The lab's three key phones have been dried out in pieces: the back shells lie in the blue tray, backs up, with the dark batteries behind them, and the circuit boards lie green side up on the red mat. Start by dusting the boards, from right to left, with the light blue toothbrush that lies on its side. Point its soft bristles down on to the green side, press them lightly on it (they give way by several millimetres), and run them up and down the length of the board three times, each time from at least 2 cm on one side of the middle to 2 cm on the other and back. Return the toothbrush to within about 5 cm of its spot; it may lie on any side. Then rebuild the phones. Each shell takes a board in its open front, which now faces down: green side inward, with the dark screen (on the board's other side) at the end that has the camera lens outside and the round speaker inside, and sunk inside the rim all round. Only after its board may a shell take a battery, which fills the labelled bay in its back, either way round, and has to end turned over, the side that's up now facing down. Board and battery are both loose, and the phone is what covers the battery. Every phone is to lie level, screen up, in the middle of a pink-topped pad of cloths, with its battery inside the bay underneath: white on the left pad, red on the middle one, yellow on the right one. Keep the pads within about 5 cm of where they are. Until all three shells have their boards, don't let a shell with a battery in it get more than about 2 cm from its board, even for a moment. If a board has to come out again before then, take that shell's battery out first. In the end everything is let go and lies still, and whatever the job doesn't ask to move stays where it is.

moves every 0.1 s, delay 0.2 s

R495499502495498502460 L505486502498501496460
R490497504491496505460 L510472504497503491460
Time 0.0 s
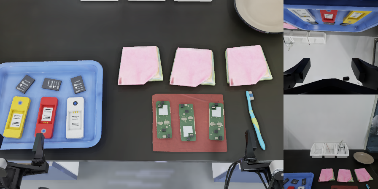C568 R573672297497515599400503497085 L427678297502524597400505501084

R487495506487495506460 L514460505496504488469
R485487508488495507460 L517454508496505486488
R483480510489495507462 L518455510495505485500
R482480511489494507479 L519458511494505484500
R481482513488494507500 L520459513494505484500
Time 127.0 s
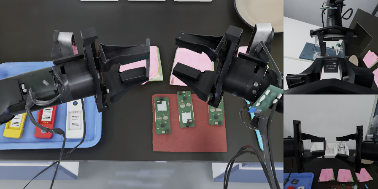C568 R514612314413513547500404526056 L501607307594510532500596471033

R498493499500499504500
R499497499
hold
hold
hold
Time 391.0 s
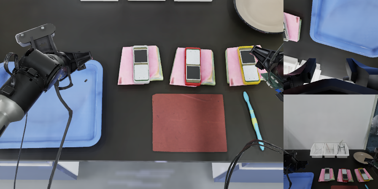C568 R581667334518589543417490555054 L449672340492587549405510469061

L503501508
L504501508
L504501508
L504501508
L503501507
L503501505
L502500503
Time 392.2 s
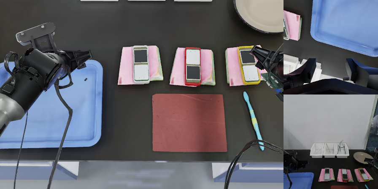C568 R581667334518589543417490555054 L450672341493586551405511470061

hold
hold
hold
hold
hold
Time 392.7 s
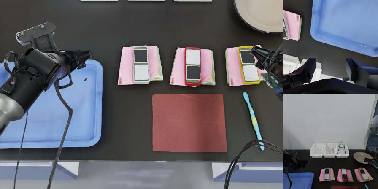C568 R581667334518589543417490555054 L450672341493586551405511470061

hold
hold
hold
hold
hold
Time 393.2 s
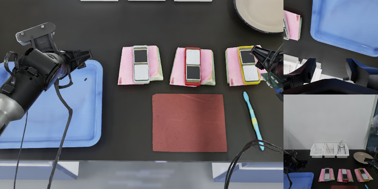C568 R581667334518589543417490555054 L450672341493586551405511470061

hold
hold
hold
hold
hold
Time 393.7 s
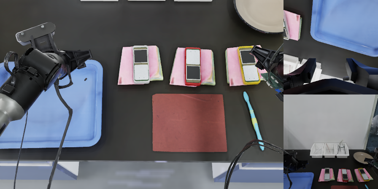C568 R581667334518589543417490555054 L450672341493586551405511470061

done
